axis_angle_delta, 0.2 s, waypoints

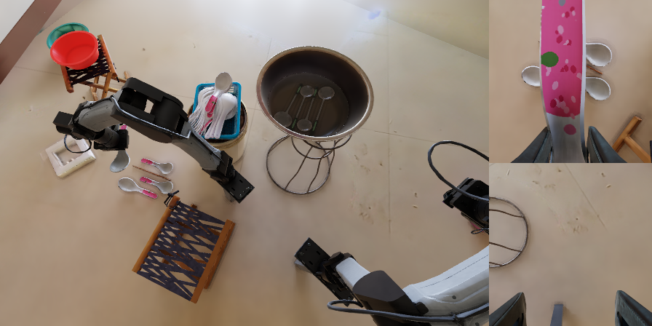R 270 -278 668, 44 -1 -90, 1 -100 2, 59. L -192 583 420, 5 25 -97, 75 -65 -12, 25. Camera -133 11 1169, 25 24 -94, 69 -72 0

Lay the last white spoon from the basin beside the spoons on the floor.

right position: 0.0 0.0 0.0; gripper: 6.0
left position: -6.9 -0.9 -4.9; rotation: 0.02 0.04 1.00 14.1; gripper: 0.6
